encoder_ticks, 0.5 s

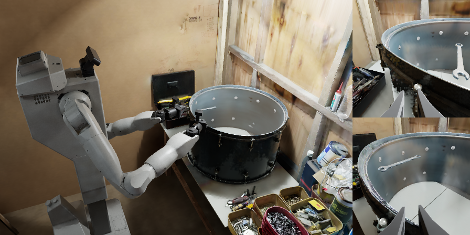R joints -29 -50 32 98 -51 -17 22, 696 -183 416, 67 72 -19, 74 -68 1, 15. L joints 13 -4 -28 -99 7 27 -50, 675 41 386, 94 33 -10, 34 -94 -1, 15. Torso joints -205. Base. Camera -27 -1555 1500, 31 76 -56, 93 -38 0
1722,1480,2416,3158,1465,1854,2297,15,2192,1998,1733,917,2123,2356,1476,15,-205,0,0,2048

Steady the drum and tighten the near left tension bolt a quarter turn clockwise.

1720,1481,2418,3156,1464,1846,2298,16,2200,1993,1732,934,2123,2356,1479,15,-205,0,0,2048
